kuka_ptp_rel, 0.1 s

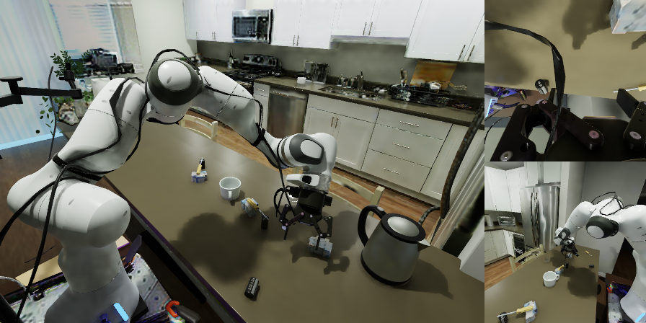R joints 24 48 -53 -100 5 101 130, 448 -285 81, -64 -25 -72, 35 -94 2, 88. Camera -17 -497 628, 62 61 -49, 71 -71 2

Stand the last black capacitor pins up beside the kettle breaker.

PTP_REL {A1 3.70, A2 -3.29, A3 -2.71, A4 -5.84, A5 -2.63, A6 2.12, A7 1.41}
